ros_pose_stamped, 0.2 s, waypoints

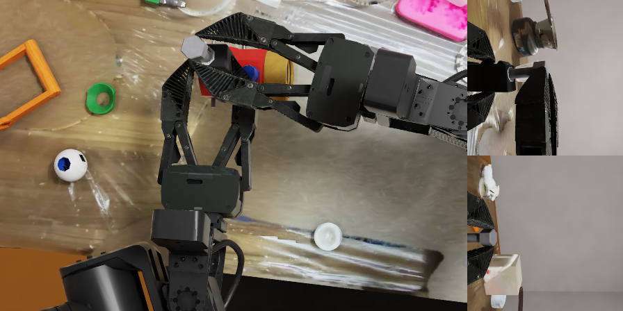R 311 12 174, 27 96 5, 96 -27 1, 24. L 314 22 100, 99 -2 -10, -3 -99 -12, 39. Camera 146 -210 901, 8 25 -96, 2 -97 -25
right_pose: {position: {x: 0.3110, y: 0.0120, z: 0.1741}, orientation: {x: -0.548, y: -0.419, z: -0.579, w: 0.435}}
right_gripper: {position: 0.0236}
left_pose: {position: {x: 0.3142, y: 0.0219, z: 0.1003}, orientation: {x: -0.740, y: 0.053, z: -0.670, w: 0.034}}
left_gripper: {position: 0.0393}

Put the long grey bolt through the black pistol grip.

right_pose: {position: {x: 0.3115, y: 0.0109, z: 0.1650}, orientation: {x: -0.553, y: -0.420, z: -0.576, w: 0.430}}
right_gripper: {position: 0.0000}
left_pose: {position: {x: 0.3142, y: 0.0221, z: 0.1001}, orientation: {x: -0.740, y: 0.054, z: -0.669, w: 0.034}}
left_gripper: {position: 0.0000}
